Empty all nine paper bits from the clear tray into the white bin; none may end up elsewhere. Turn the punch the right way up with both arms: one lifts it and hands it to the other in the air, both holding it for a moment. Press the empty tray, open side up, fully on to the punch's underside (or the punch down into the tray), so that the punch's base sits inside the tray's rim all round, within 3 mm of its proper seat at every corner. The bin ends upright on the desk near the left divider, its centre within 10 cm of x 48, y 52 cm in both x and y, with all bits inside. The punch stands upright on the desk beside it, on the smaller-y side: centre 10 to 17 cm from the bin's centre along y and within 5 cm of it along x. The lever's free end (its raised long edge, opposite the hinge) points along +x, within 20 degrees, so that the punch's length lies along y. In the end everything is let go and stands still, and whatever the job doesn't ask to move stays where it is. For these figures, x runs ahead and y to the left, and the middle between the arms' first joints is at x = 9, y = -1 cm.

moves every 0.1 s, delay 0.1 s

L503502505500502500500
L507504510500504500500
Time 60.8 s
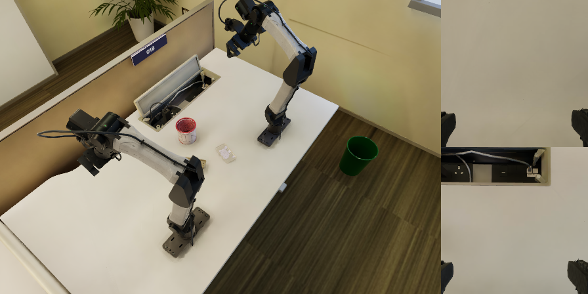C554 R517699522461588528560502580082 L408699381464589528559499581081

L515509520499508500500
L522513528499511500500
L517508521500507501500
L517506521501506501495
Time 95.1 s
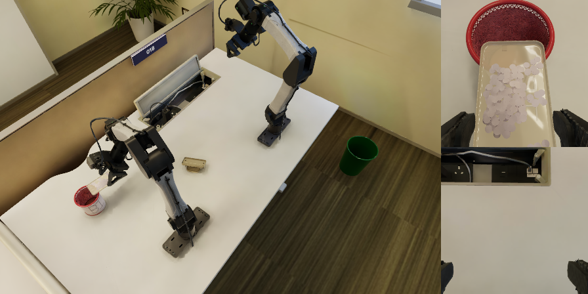C554 R517699522461588528560502580082 L393746388449571452434503575054

L491491495496499504490
L494493495497499504490
L497496496498500502490
L499498498
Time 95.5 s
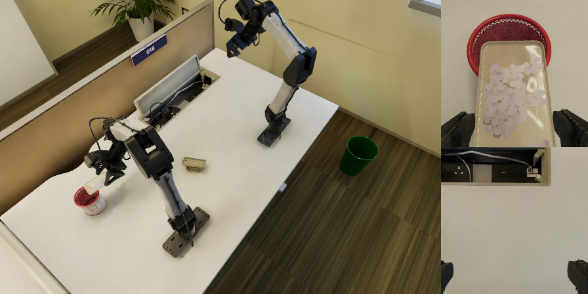C554 R517699522461588528560502580082 L391744387447568449433503574054

hold
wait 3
R493503497498498500500 L502500501503499497490
R486505494497497501500 L503501502506497495490
R474510488494494501500 L502499503510495492490
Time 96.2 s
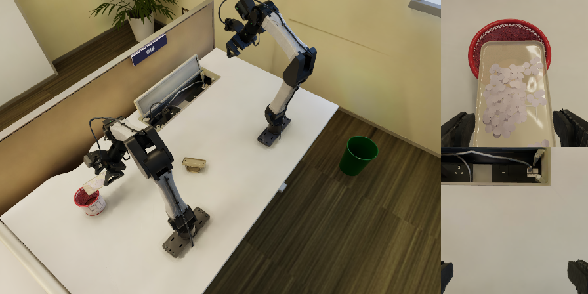C554 R517699522461588527560502580082 L390743387447567449433504574054

R465514483492492501500 L501498506515494490490
R463515482491493501500 L501499507516494490490
R463516480491493501500 L502501507517494490490
R464516478491494501500 L504501507517495490490
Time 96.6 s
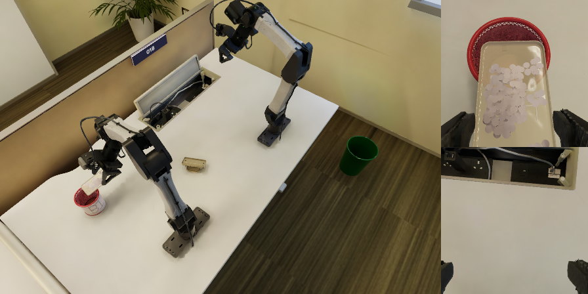C554 R507703517459590518552507585082 L389741386454575453429500570054

R465516476490494501500 L503499508518495491490
R466518473490494500500 L502497508519495492490
R467520472490494499500 L501494509519495493490
R468520469490494499500 L501492509520495493490
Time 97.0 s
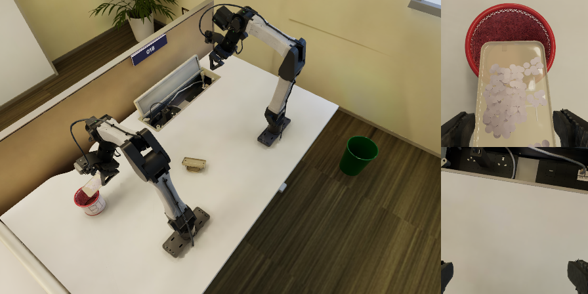C554 R496707509459591507544513589082 L388742386463584461424497565054

R470520468490494499500 L501490509521496494490
R472520466490495498500 L501489508521496495490
R472520465490494498500 L501488508521496495490
R480516475492497498500 L500488510518498497490
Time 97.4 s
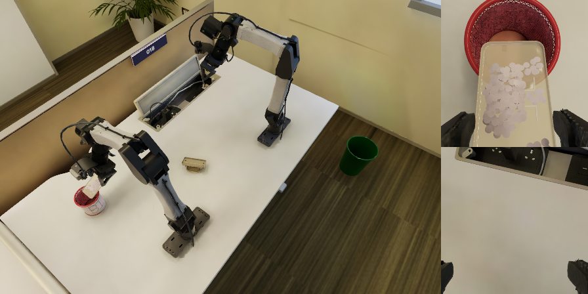C554 R487712498461592496537520591082 L387742384470591471420492559054

R483517474492497497500 L500488511518499498490
R483518470493496497500 L500488510519499498490
R481520462492494496500 L498487510521499498490
R485518469493496496500 L497488510518499499490
